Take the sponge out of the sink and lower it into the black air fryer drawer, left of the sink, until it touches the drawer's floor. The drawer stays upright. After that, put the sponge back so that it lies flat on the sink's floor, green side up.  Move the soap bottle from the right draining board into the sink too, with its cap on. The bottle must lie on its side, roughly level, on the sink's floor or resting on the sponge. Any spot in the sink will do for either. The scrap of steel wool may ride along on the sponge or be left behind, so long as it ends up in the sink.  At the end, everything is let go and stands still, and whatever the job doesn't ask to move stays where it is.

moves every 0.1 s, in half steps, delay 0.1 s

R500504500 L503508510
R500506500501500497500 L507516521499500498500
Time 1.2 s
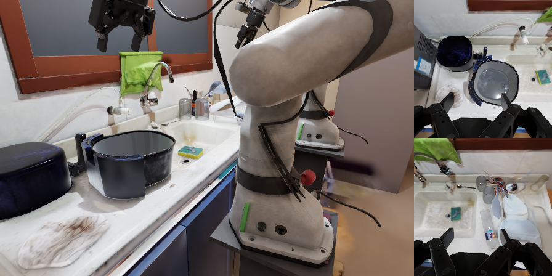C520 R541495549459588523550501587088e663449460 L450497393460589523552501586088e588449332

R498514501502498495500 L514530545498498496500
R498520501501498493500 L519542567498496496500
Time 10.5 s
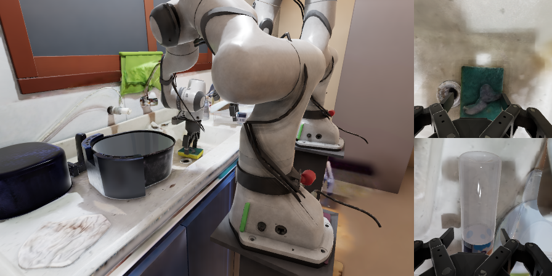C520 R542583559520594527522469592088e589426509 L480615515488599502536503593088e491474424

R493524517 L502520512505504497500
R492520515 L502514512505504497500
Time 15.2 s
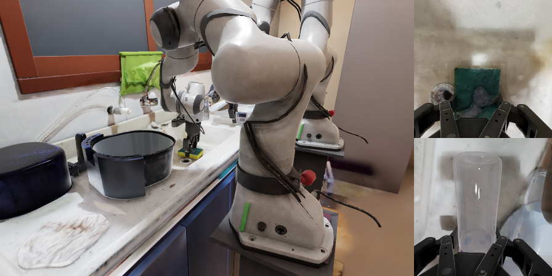C520 R541585560522594525524470592065e586428512 L480617516489599504538500592070e491476424

R492456493500490500490 L508420469
R493456490500488500490 L508406464503504501490
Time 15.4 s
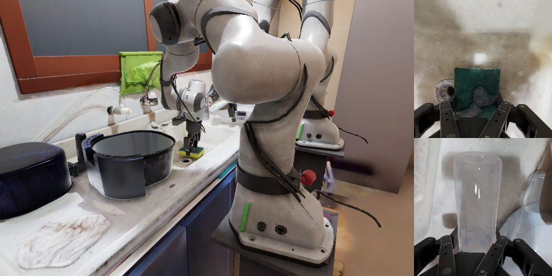C520 R540583560522594525522470593065e588427511 L481614515489599504539501592070e492472423

R494458488500488500490 L510400459503504501490
R494458485500488500490 L515396454502506499490
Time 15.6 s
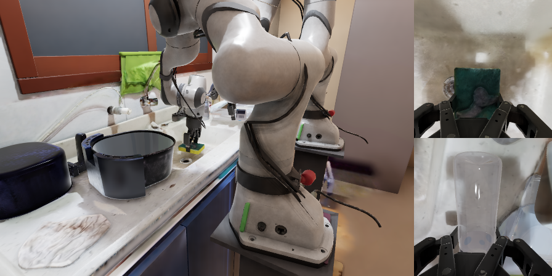C520 R539581560521594525520471593065e589426509 L482608513489599504540501592070e492467420

R493460483500490500490 L512392453
R493460481500490500490 L509390452500506500490
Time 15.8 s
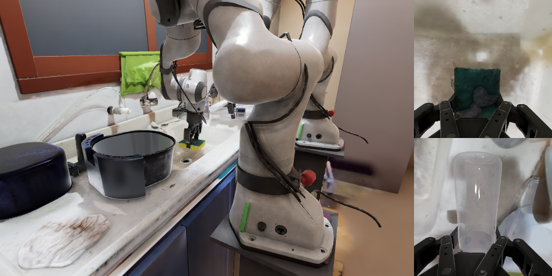C520 R538578559521594525518471594065e590426507 L483602510489599504541500591070e493461417

R491460482500488500490 L506390452
R490462480498488501490 L501390454501506502490
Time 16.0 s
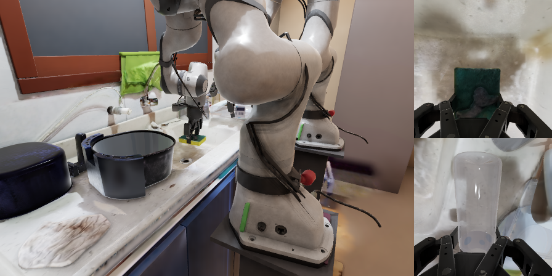C520 R537576557521594525517471594065e592425505 L484595507490599504542501591070e494455413

R488464481498486501490 L497390454503506501490
R487466480498486501490 L495390455503506501490
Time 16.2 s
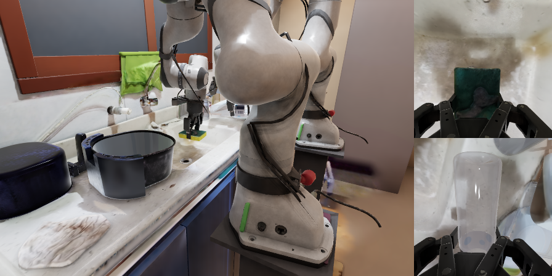C520 R536574556520595525515472595065e593424503 L484588504490599504544501590070e496450409

R485468476497482499490 L490392455504506503490
R481470472497478499490 L487392457504506503490
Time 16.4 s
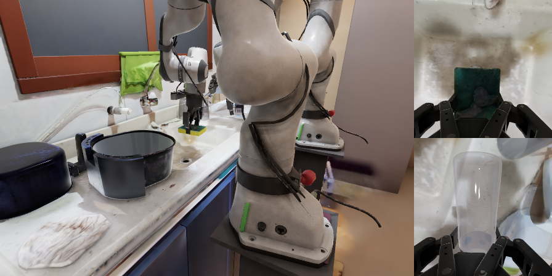C520 R535572554520595525512473595065e594424501 L484581501491599504545501589070e498445404

R479470468497474499490 L487392457504506503490
R474474462495470498490 L481396451502506504490
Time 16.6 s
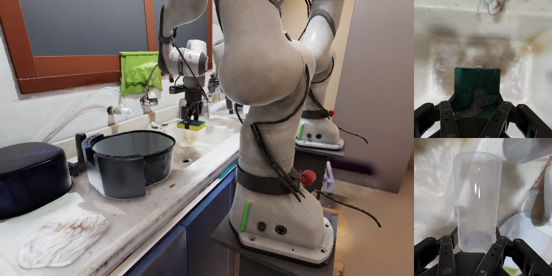C520 R534571552519595525507474596065e595424500 L483574498491599504546500589070e501440399

R468478456495468498490 L476402445502508504490
R464480451495466498490 L471406440502508504490
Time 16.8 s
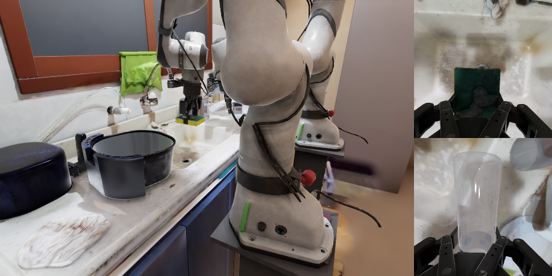C520 R531570549518595524500475597065e596423498 L482568494491600504547501588070e504436395

R460484449495464498490 L466418434505508504490
R457486448494464497490 L460426428505508504490
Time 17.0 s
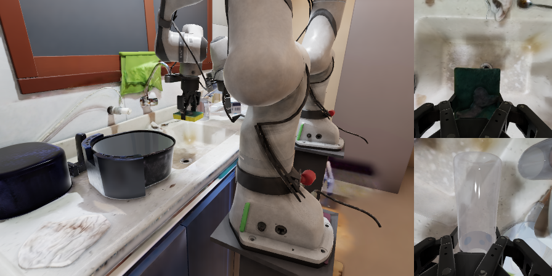C520 R529569545517596524492477597065e596423497 L481562490492600504549501587070e508432390

R455488449492464497490 L458434423505506504490
R452490451492464497490 L454444420505506506490
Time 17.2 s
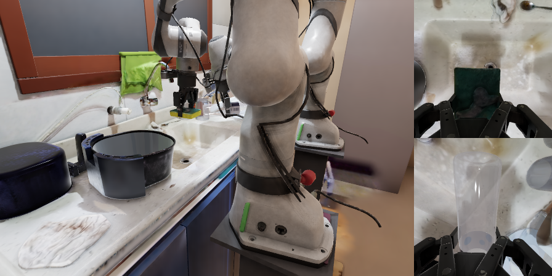C520 R526569540515596523483479596065e596423496 L478558484492600504551500586070e513429385

R448490452493464499490 L451450419504506507490
R446490452495464498490 L451454419506506508490
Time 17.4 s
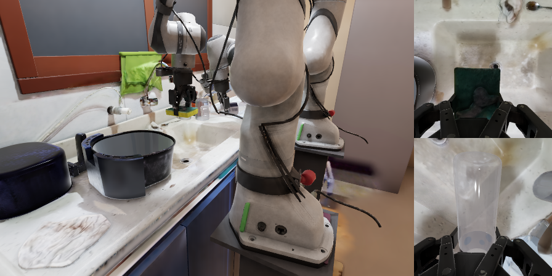C520 R523568536514596523475481595065e596423496 L475555478493600504552500586070e518426382

R443492451494464497490 L450460420506506508490
R442496449492464497490 L446466422506506508490
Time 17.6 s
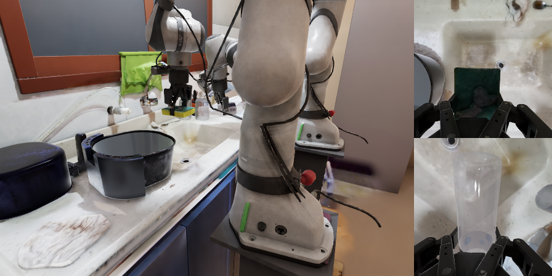C520 R520568532513597522467483593065e596423495 L473553471494600504553500585070e523425379

R440498450491466496490 L442468422506506508490
R440502450491466496490 L441474425506506508490
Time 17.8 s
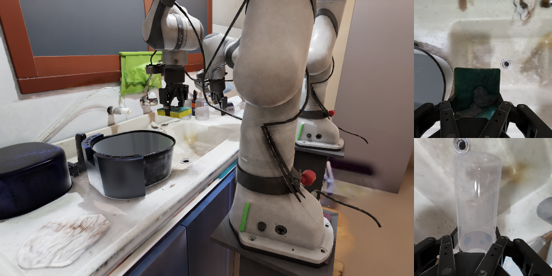C520 R517567527511597522458485590065e595423494 L470552464494600503554501584070e527424376

R440504450491466496490 L439476426507506510490
R440506450489464497490 L440480428507506510490
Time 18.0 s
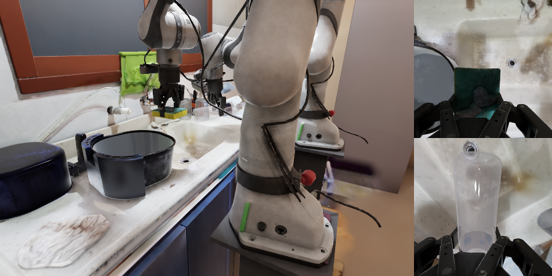C520 R514567523511597521451487586065e594423494 L466551457494600503555501583070e531423374

R440510450489464497490 L441482429509506509490
R441514452491464496490 L439482430509506509490
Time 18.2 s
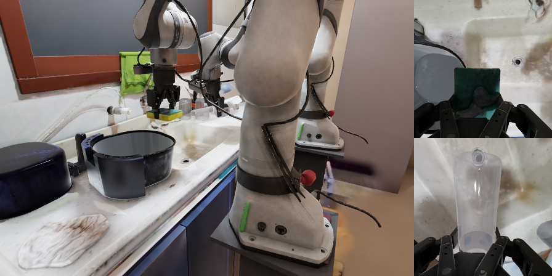C520 R511567519510598520443489582065e592424494 L463551450494600503556501583070e533423372

R442518453491466496490 L438484428509506509490
R443526455489466497490 L436484429507506510490
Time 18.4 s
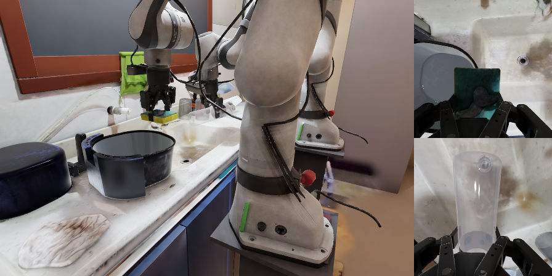C520 R507568515509598518436491577065e590424495 L459551444494600504557500582070e535422370

R443532455489466497490 L436484429507506510490
R445534459490466498490 L439484435507506510490
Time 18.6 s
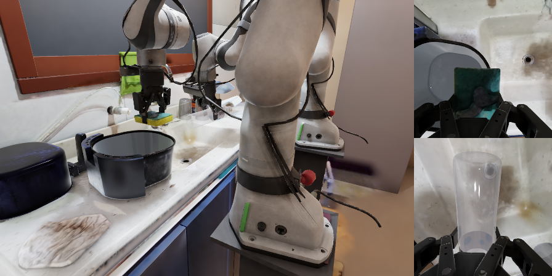C520 R505570511509598517430494571065e587425495 L456551437494600504558500581070e536422369

R451528471493474499490 L450484456507504510490
R453528475494478501490 L455484465507504510490
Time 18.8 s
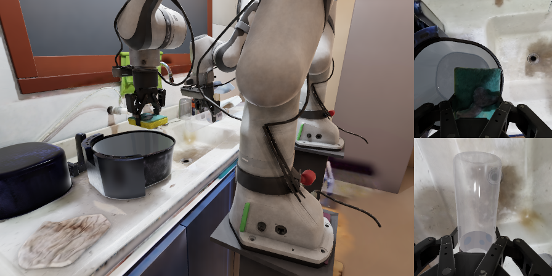C520 R503572508510598516425497566065e584426496 L453551431494600504559500581070e537422368

R454528481495478503490 L458484470505504509490
R456526485495480503490 L457484473505504509490
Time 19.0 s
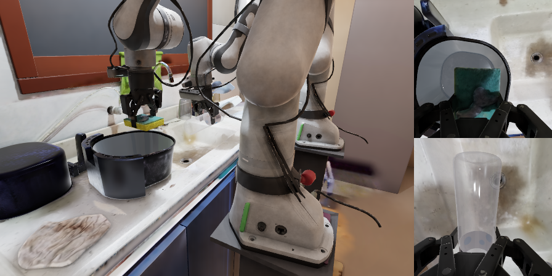C520 R502573506510598515422499563065e581427497 L451551427494600505560500580070e537422367

R458526488496480505490 L459486476505504509490
R460522492496482505490 L460486480505504509490
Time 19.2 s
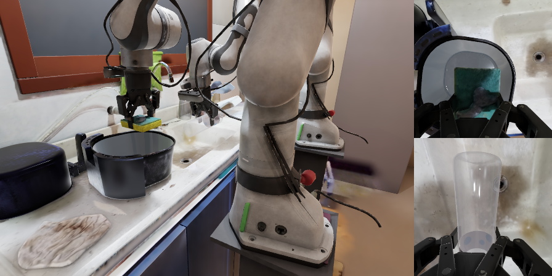C520 R500575504510598514420500560065e579428498 L449551424494600505560499580070e537422366

R461520493497484506490 L465486484505504509490
R464514496498488505490 L469486493505502509490
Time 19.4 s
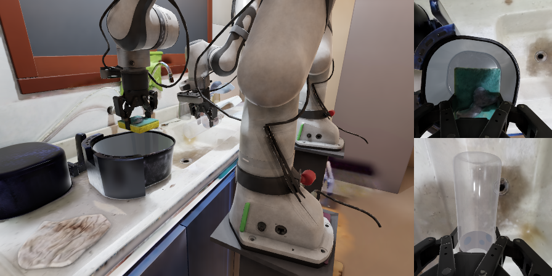C520 R499576503510599513418501557065e578429498 L448551422495600505561499579070e537422366

R467514497498490505490 L470484495505502509490
R467514497498488505490 L469484496505502509490
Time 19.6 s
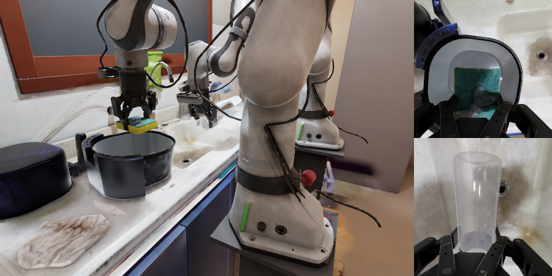C520 R499577502511599512417502556065e577429499 L447552421495600505561499579070e537422366

R467514497498488505490 L467484492505502509490
R467516497499488507490 L468486490505502509490
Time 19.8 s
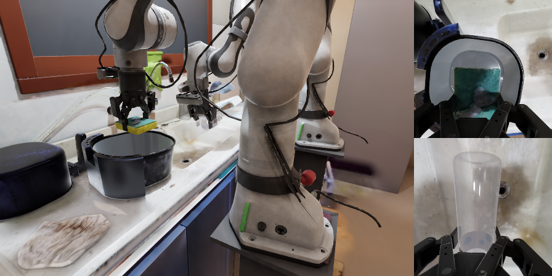C520 R498578502511599512416502554065e576430499 L447551420495600505562499579070e537422366

R468514499499490507490 L469486493505500509490
R470510500499492507490 L473486500505500509490
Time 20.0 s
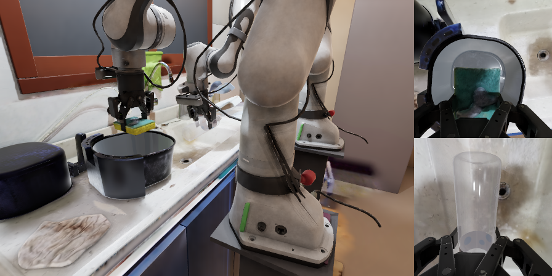C520 R498578501511599512415503553065e575430499 L446551419495600505562499579070e537422365

R472508503499494507490 L476484506505500509490
R471504504499494507490 L477484507505502509490
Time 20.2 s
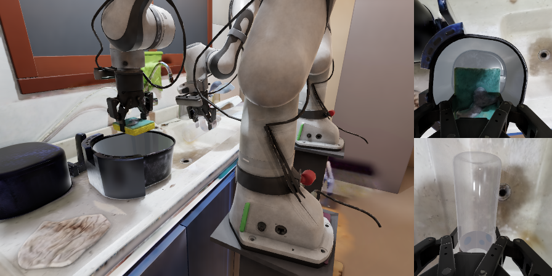C520 R498579501511599512415503553065e575430500 L446552418495600505562499579070e537422365

R473504505499494507490 L477484507505502509490
R473504505499494507490 L480488506505500509490
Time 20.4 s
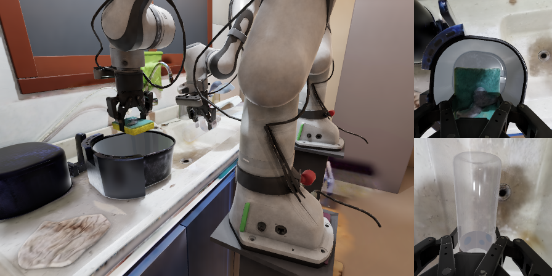C520 R497579501510599512415502552065e574430500 L445551418494600506562499579070e537422365

R478504505500496504490 L487492505503500505490
R485504506 L492496502
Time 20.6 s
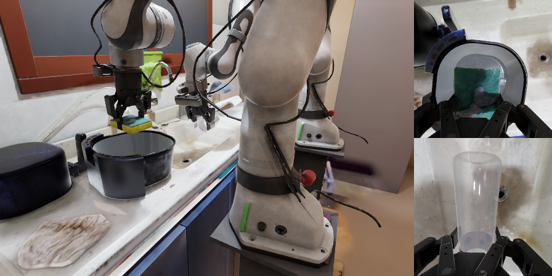C520 R496579501508599512414501551065e574431500 L444550419491599507562500578070e538422365

R492504506
R497502506
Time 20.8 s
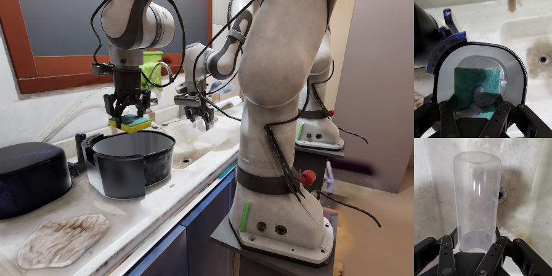C520 R494579501508599512413501550065e573431500 L443549419491599508562500578070e538422365

R500500504
hold
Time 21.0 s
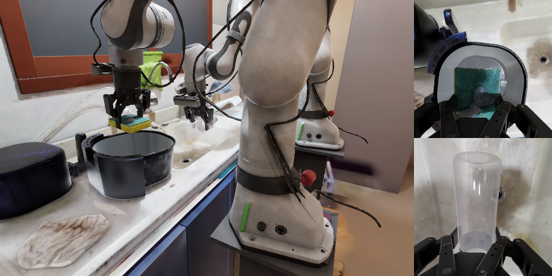C520 R494580501508599512414500550065e573431501 L443549419491599508562500578070e538422365

hold
R503498496
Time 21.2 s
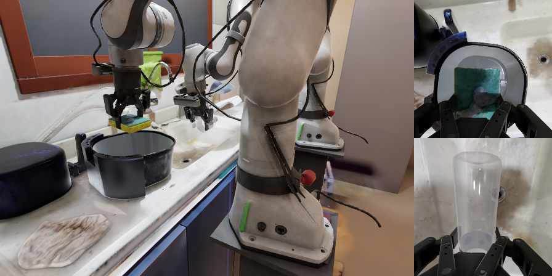C520 R494580502508599512414500550065e573431501 L443549419491599508562500578070e538422365

R503498496
hold
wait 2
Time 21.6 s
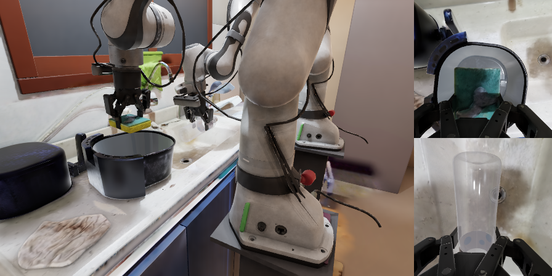C520 R494580501507599512413500550065e573431501 L443549419491599508562500578070e538422365

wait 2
R503508501 L501516502
R503516501 L501530502
R503536501 L499560503
R502554499 L498584505
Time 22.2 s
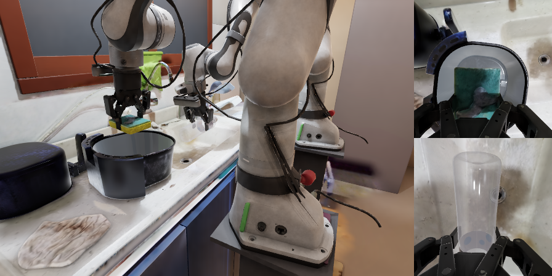C520 R494580501507599512413500550065e572432501 L443551419490599508562500578070e537422365

R502564499 L498594505
R500578500 L497602508
